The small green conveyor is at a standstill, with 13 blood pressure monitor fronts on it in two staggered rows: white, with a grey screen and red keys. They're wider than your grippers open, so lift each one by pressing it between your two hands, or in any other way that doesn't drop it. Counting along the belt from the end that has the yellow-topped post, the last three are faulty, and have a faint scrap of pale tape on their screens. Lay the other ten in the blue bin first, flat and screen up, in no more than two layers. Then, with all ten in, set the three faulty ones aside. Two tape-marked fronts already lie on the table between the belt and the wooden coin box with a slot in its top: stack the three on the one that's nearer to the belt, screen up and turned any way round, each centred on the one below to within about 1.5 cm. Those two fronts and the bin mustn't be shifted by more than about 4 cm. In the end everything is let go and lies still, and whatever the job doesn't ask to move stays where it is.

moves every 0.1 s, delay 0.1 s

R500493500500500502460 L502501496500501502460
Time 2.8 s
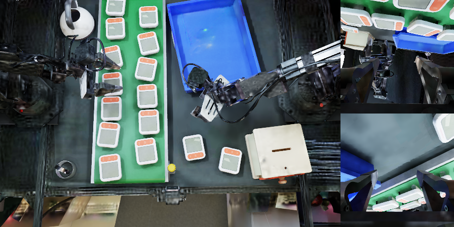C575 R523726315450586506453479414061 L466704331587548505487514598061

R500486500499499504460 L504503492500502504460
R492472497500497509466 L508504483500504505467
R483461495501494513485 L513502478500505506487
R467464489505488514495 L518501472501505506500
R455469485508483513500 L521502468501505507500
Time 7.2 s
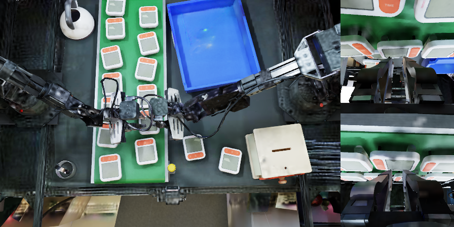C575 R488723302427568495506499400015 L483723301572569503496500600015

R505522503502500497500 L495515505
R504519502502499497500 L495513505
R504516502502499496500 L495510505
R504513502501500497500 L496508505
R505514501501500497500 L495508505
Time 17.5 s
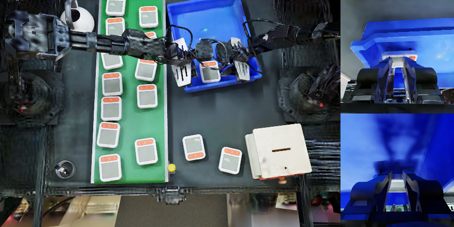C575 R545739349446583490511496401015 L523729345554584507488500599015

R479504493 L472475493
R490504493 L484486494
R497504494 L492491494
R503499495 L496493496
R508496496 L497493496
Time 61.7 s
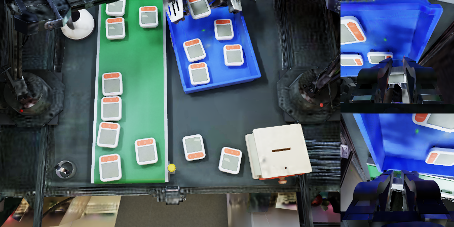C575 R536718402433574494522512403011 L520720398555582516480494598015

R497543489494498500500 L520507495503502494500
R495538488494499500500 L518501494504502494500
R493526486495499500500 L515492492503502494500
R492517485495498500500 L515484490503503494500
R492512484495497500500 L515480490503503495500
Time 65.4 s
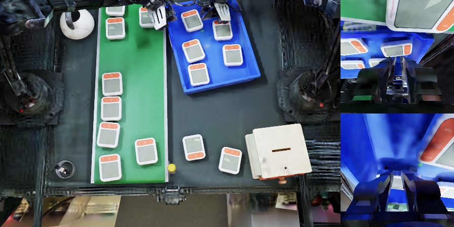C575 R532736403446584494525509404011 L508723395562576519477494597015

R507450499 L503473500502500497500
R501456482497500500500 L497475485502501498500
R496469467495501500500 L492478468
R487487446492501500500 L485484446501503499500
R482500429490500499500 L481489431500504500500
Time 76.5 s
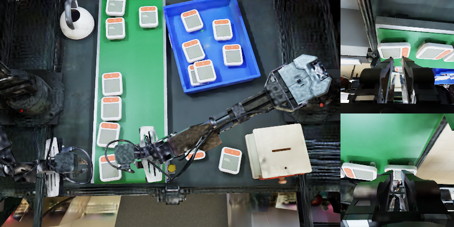C575 R474719270443582493513500401011 L440717266561579507488500599010

R482521490 L507530496
R486516492499500503500 L509528501
R487513493499500503500 L509527506
R489507494499500503500 L507523507
R490506495499500503500 L505520507
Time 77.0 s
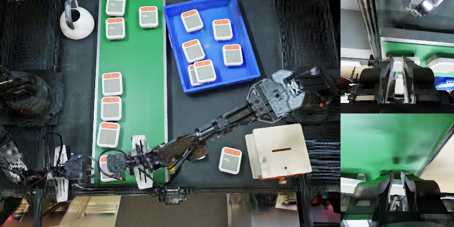C575 R468731268444583494513502401011 L444727263561579506488502599010

R493499495498500503500 L502514507
R494495496498500503500 L500509507
R496494496 L499506507
R497494497 L498505507
R497495496 L499504506
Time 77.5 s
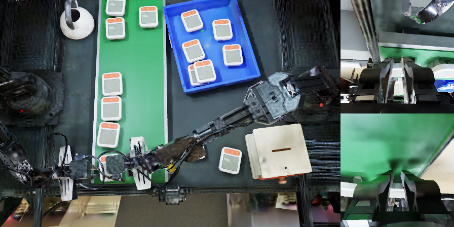C575 R467732267443582494513502401011 L445730264561579507488500599010

R497495496 L499502503
R497495498 L499501501
R498495498
R499496498
R500496498
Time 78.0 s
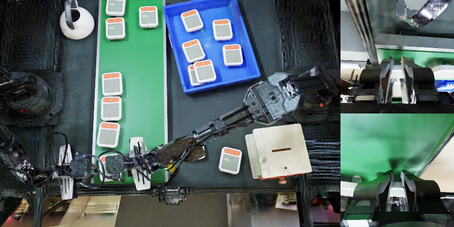C575 R466732267442581493513501401011 L445731264561579508488500599010

R499497500
R499497500
R500498500
hold
R500497500
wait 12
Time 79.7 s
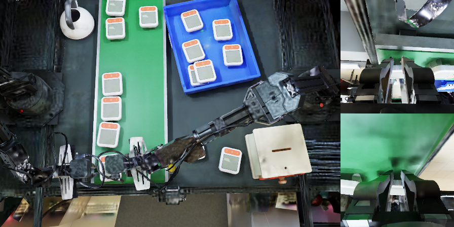C575 R466731267441581493513501401011 L445731264561579508488499599010

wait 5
L507500500
R500500499 L514500501
L516500501
L515498500
L512498498
L512497497
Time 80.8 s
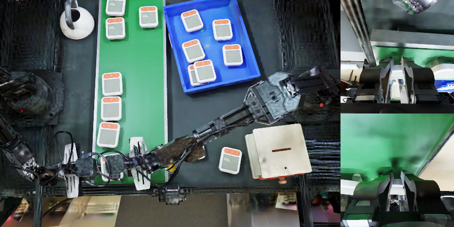C575 R466731267442581493513501401011 L449732266561579508488499599010

R496498501 L512496499499500498500
R492495504500500502500 L513494501
R489487507500501504500 L510487503500499497500
R487479509499501505500 L508480505501497496500
R488464508499501504500 L508464504500497496500
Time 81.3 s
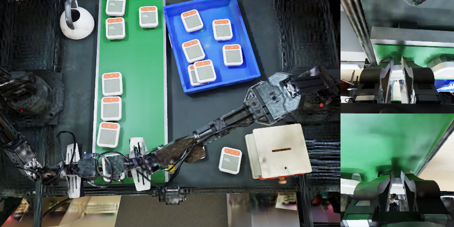C575 R466730267442581493513501401011 L449730266561579509489498599010

R490451507499501504500 L510452503499497497500
R500447514499501504500 L519449511498498497500
R509450522499502504500 L528451519498499497500
R523466536500503503500 L541465533498499497500
R535484545500503502500 L551478544498499498500
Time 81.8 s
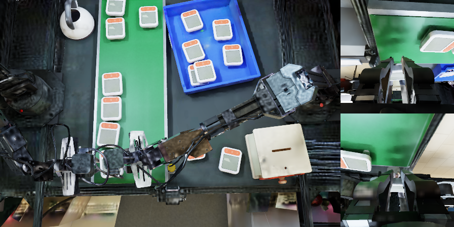C575 R469714270440580493512501401011 L452716269562578507492497600010

R541496551500504502500 L556487550498500498500
R543501554500504502500 L557493555498500498500
R544503556500504501500 L557494556498500497500
R544503555500504501500 L558493556498500496500
R544504555500505501500 L557493554497501495500
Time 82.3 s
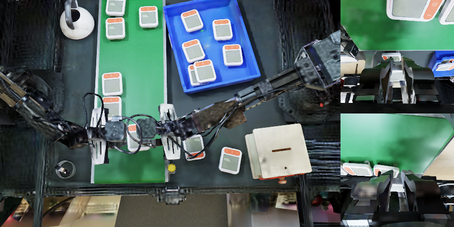C575 R491711291440580495508500400011 L475713291562578504497497600010

R545505552500504500500 L558493553497501495500
R546505550500503499500 L560491550497501494500
R547507549500503499500 L561489548497501493500
R547508549500504498500 L561488548497501493500
R547509549500505497500 L561487548496500492500
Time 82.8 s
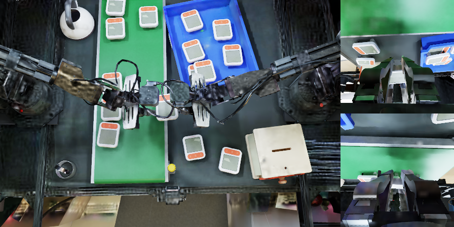C575 R510711311440580498504501400011 L493714311563577501502496600010

R546509549500505496500 L561486548496500491500
R547511549499505495500 L561485548496500490500
R548512550499506494500 L562483547496500489500
R549512550499506493500 L562483545496500489500
R550513550498506492500 L563482544496500489500
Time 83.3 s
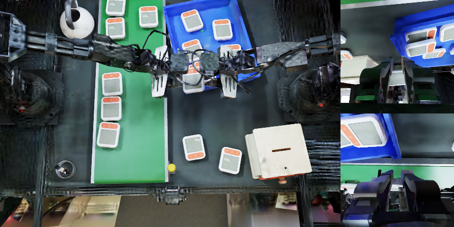C575 R533711334443582503499503400011 L517716335567574497508498600010

R550514550498507492500 L562481542497501489500
R550514549497507491500 L562481540497502489500
R551515547496507491500 L562479537497503489500
R545522542496506491500 L557486530498503489500
R539528537496506493500 L552492523498503489500
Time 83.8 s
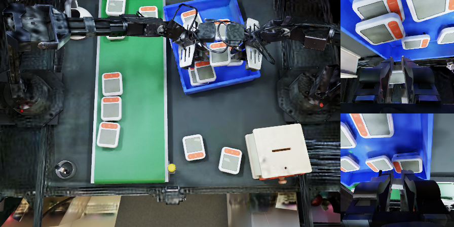C575 R555713356452587508493505400011 L538718357572569493510500599010

R524538522496504494500 L537503508499503491500
R512545511495503496500 L525510497499502493500
R503543502496502497500 L517507490500501494500
R501537500496503498500 L515500488500501494500
R500525500497503498500 L514489487500501494500
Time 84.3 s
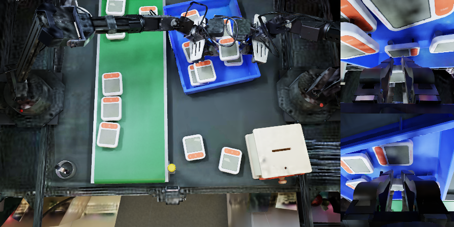C575 R561726363455589508491505401011 L545730364574567491512500599010

R500517500496502498500 L513483484500502494500
R500512499496502498500 L512479483500502494500
R500510499496502498500 L512477483500501494500
R500510499497502498500 L512476483500501494500
R500510498497502498500 L512477483500501495500
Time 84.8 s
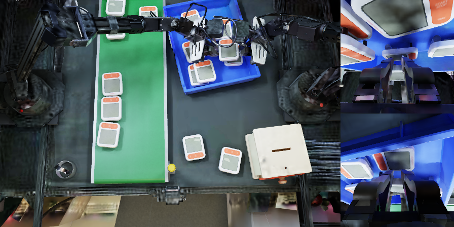C575 R561727363456589509491505401011 L545731364574566491512500599010

R500510498496502498500 L512477482500501495500
R499510498496501498500 L512476482500502494500
R500510497496501498500 L512478483500502495500
R499510498497501498500 L512476482500502495500
R504515499497503498500 L517476482500503494500
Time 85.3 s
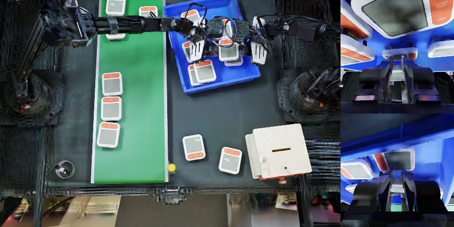C575 R561727363456589509490505401011 L545732364574566491511500599010

R509520499497504498500 L521475483500505494500
R508522499497504498500 L521478482500505494500
R505521500496503498500 L519478484500503494500
R503520499496503498500 L516479485501502494500
R504519499496503497500 L514480487501502494500
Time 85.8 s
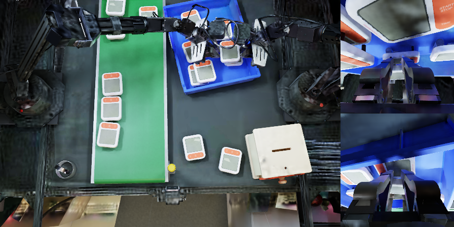C575 R563731363456589510489505401011 L546734364573567489514502599010

R508514496496502496500 L510480493501501494500
R512508495495501495500 L506481499501500495500
R509497498495497496500 L500475499501496496500
R507489500496494496500 L494470499501492496500
R505480502497495497500 L495456501501494496500
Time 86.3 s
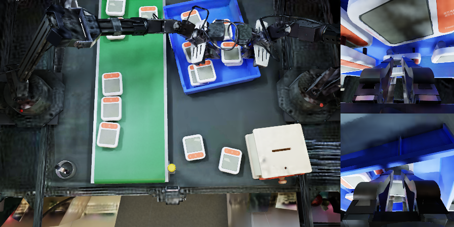C575 R565730363458590507492504400011 L545734363573567491511501599010

R507476500497497498500 L498446501501497495500
R500473493497500499500 L491443496501499496500
R492472488496501500500 L481443490501499498500
R473483476497500502500 L465455479502500499500
R459494468497499503500 L454467470502501501500
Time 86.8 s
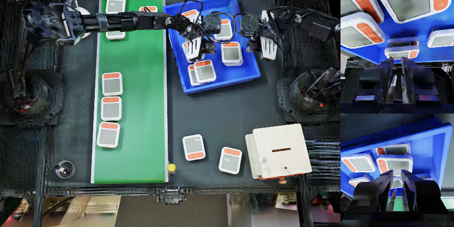C575 R565717361456590507492503400011 L539721361573568493508501600010

R447502460499498505500 L444478462501501502500
R441506458499499505500 L439483459501500502500
R439508458499499505500 L436486459501500502500
R438509458500498504500 L435489459502500502500
R439510459500499503500 L435491459502500502500
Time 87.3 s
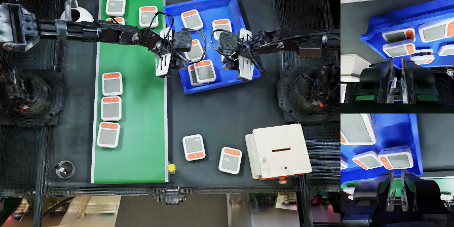C575 R542714343446584506491501400011 L513717344567574493509501600010

R438510458501499503500 L435493459502501502500
R438511457502498502500 L435494460501501501500
R438511457502498502500 L434496460501501501500
R438512457502498501500 L434497461502501501500
R439512458 L435498460502502500500
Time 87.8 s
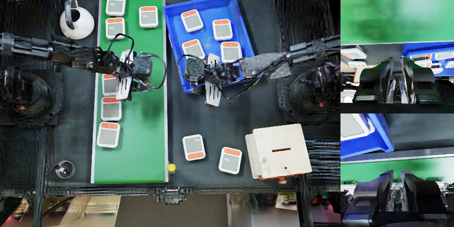C575 R513714322439579505490499400011 L481717324562578494507502600010

R441513459502499499500 L438499461503504500500
R444513460 L439501463503504500500
R445514461502500499500 L441502465503504500500
R446514461 L441502464502504499500
R447515462 L444503466502504499504
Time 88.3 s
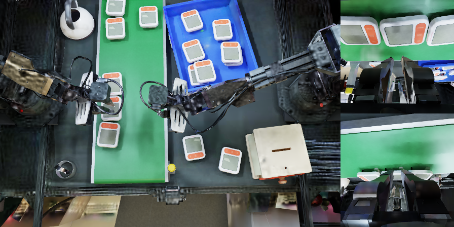C575 R489714304437577506490500400011 L453717307561579494507502600010

R448515463 L446504467503504499500
R454521470 L459510473503504499500
R459526475 L471515477503504499500
R469533486 L492522489503502500500
R477537494 L506527495503502500500
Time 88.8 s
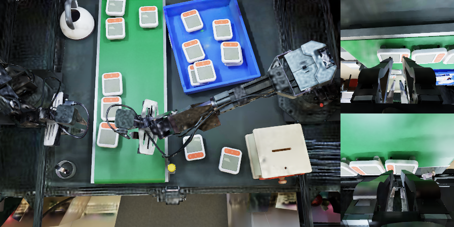C575 R470718292437578506490500401011 L437721295562578492511501599013

R484535499 L513526499
R487533501 L512524500
R489527502 L509519500
R490525504 L507517500
R494520504 L504511501
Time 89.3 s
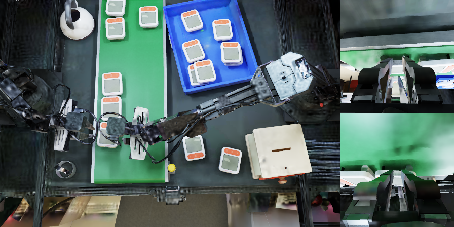C575 R465727291438578506491500400011 L442729294562578493511500599013

R496515504 L502507502
R498511503 L500504502
R498511503 L499504502
R498511503 L499503502
R499512503 L499503502
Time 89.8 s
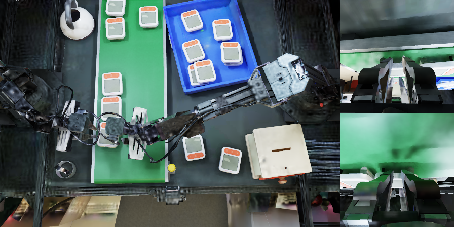C575 R464729291438578506491500400011 L443730294562578493512500599013

R499509502 L499503502
R499505502 L499502501
R499502501
hold
hold
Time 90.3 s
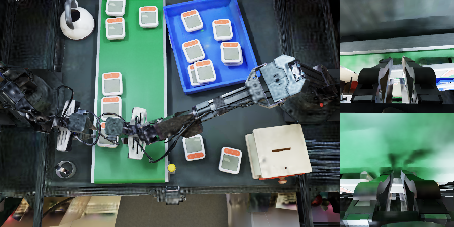C575 R464731292439579506491501400011 L442731294562578493511499599013

hold
R501501501 L508500500
R500500501 L516500499
L518498497
L516496495
L512495494
L510495494
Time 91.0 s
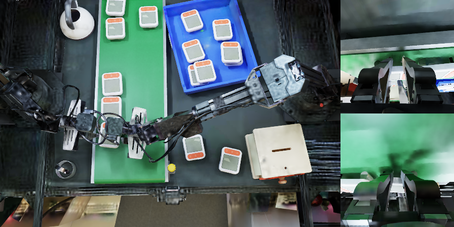C575 R464731292439579506491501400011 L447732295561579495510499599013

R498498503500501501500 L509493495
R495496507 L508491495499500497500
R492488510500501503500 L506485495498500496500
R490482512500501504500 L504480495498500496500
R491470511500501504500 L504468495498500496500
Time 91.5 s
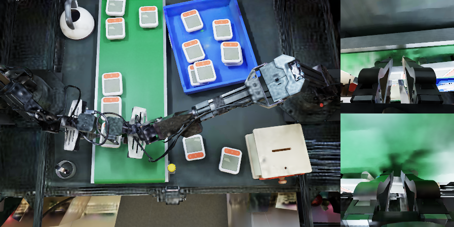C575 R463730292439579507491501400011 L447731295561579495511498599013

R492460510500502503500 L505459494498500497500
R503453516499500503500 L516455501497498497500
R511446524499498505500 L524455509496497497500
R524457537499496505500 L536466523496493497500
R533470545499494505500 L545476532496490496500
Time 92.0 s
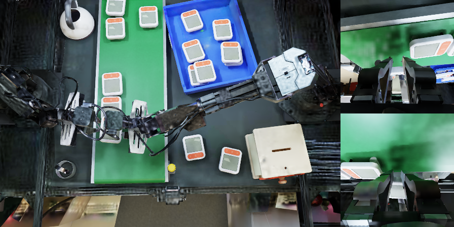C575 R468720297439579505495502400011 L451718300561579497510497599013

R539480549498493505500 L551482537496489496500
R541484550498493505500 L555484539497490496500
R541486548498493505500 L556484539497491496500
R541489545498494505500 L556484539497491495500
R537491542498495506500 L553484535497492495500
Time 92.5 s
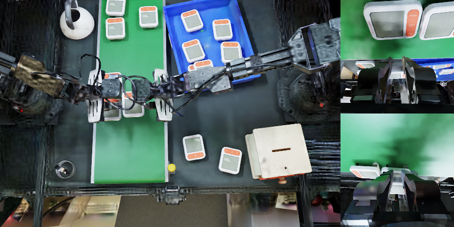C575 R486717319437578496510503401011 L469717319559580505495497600013

R535493538498496505500 L550483532497492495500
R532493533497497505500 L548482530498493495500
R531495532497497504500 L546483529498494496500
R532496532496497504500 L547482530498494496500
R533497532496496503500 L548481532499493497500
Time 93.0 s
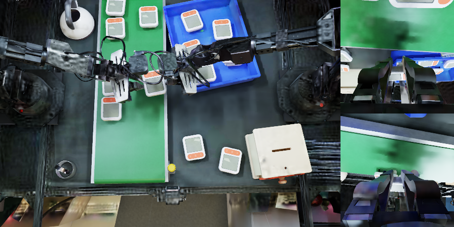C575 R501716336435575490520505402011 L484717333556582510484499599013

R536497534494496504500 L552480537499492497500
R539499536494495505500 L555481539499492498500
R541499539493494506500 L557481543499491499500
R541498540493493506500 L558480545499491500500
R541499539492493506500 L558480546499491500500
